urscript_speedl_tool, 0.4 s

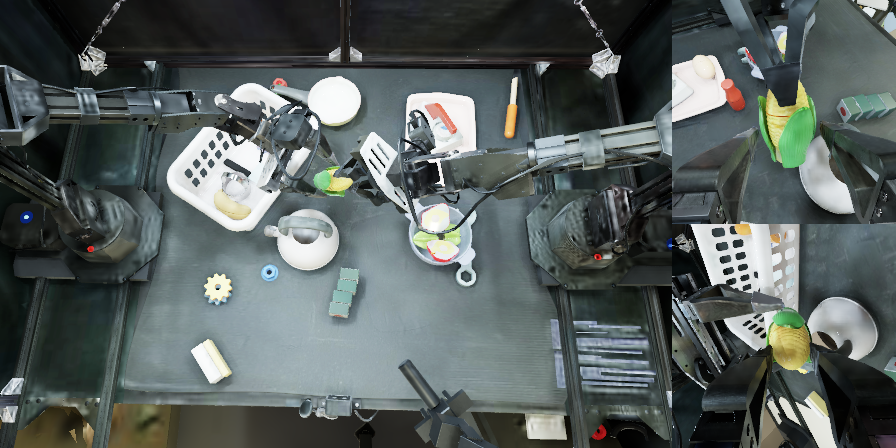R 9 742 331, -67 69 27, 58 71 -40, 30. L -24 763 344, 79 53 -31, -37 1 -93, 54. Camera 925, -1 95 32, 100 1 0

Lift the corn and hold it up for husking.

speedl(in_tool([0.000, 0.000, 0.000, 0.00, 0.00, 0.00]), a=5) # right
rq_move(255) # right
speedl(in_tool([0.011, 0.005, -0.048, 0.04, -0.03, 0.00]), a=5) # left
rq_move(77) # left
